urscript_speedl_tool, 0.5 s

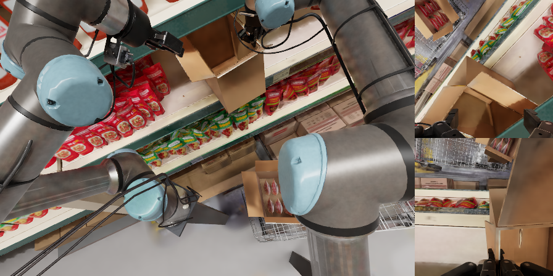R 54 540 620, -6 98 20, -91 3 -41, 5. L -188 350 436, 21 89 41, -88 -2 48, 87. Camera 771, -21 89 41, 97 23 0

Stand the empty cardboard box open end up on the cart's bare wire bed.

speedl(in_tool([-0.002, -0.001, -0.001, 0.00, 0.00, 0.00]), a=5) # right
rq_move(255) # right
speedl(in_tool([0.000, 0.000, 0.000, 0.00, 0.00, 0.00]), a=5) # left
rq_move(2) # left
